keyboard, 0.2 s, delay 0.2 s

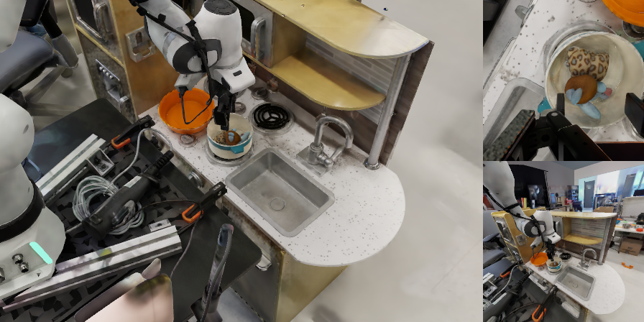R -37 940 921, 2 100 3, 24 -3 97, 61. Camera 1136, 0 77 64, 100 0 0

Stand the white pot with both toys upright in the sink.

-
